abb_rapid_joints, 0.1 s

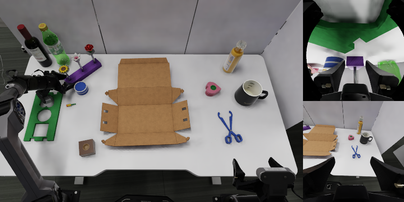R joints 4 1 -24 -4 60 -2, 115 -315 220, 86 1 -51, 4 -100 5, 99. L joints 24 135 -92 -61 50 -70, 510 385 24, 51 -48 -71, 69 72 1, 61. Camera -7 -13 853, 45 1 -89, 2 -100 0
T_ROB_R: MoveAbsJ [4.3,0.9,-23.9,-4.4,59.6,-1.8], vmax, fine, tool0;
T_ROB_R: g_MoveTo 99.4;
T_ROB_L: MoveAbsJ [23.6,135.3,-92.2,-61.3,49.8,-69.8], vmax, fine, tool0;
T_ROB_L: g_MoveTo 60.5;

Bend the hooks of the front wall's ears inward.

T_ROB_L: MoveAbsJ [23.8,135.3,-91.9,-61.5,49.6,-69.6], vmax, fine, tool0;
T_ROB_L: g_MoveTo 61.6;
